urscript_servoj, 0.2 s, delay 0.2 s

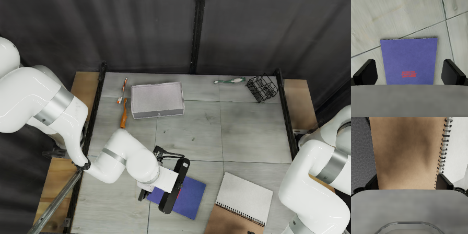R joints 48 54 14 106 -18 87 85, -390 -225 11, 54 -20 -82, 77 -28 57, 89. L joints -39 4 12 49 1 45 -6, -189 136 130, 5 -2 -100, 93 -35 6, 89. Camera -344 56 984, 44 1 -90, 4 -100 1
servoj([0.8392, 0.9454, 0.2374, 1.8523, -0.3210, 1.5179, 1.4883]) # right
rq_move(0) # right
servoj([-0.6737, 0.0762, 0.2077, 0.8596, 0.0176, 0.7870, -0.1047]) # left
rq_move(0) # left

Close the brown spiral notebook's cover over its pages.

servoj([0.8093, 0.7651, 0.2432, 1.6999, -0.2960, 1.5067, 1.4736]) # right
